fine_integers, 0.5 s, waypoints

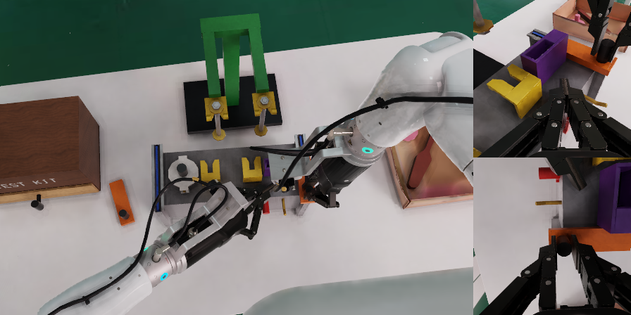R 476 -127 155, 0 15 -99, 100 1 0, 17. L 491 -56 136, 52 -75 -41, -82 -57 1, 0. Camera 253 27 980, 34 -3 -94, -8 -100 0
47582,-12702,15517,-21292,-21500,-1602,1746,49071,-5584,13620,20202,-10522,13049,0

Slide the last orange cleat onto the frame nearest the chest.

47722,-12674,15532,-21439,-21457,-1689,3402,48532,-5137,14398,20318,-10732,12891,0
